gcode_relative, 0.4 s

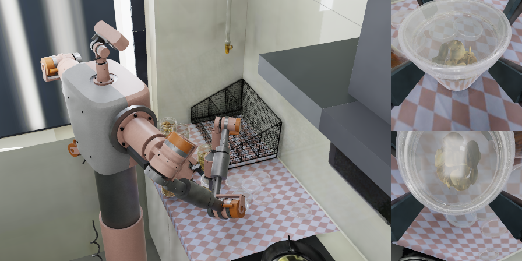R 374 -153 107, 0 -2 -100, 94 34 0, 76. L 346 -104 80, 50 -58 -64, -76 -65 0, 78. Camera -549 -1267 1354, 49 67 -56, 81 -59 0

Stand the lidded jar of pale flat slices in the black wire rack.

T1 G91 G1 X-4.0 Y-1.0 Z-0.1 A-0.2 B-0.1 C-7.9 S70.1
T2 G91 G1 X0.4 Y0.1 Z0.0 A0.0 B0.0 C0.0 S70.6
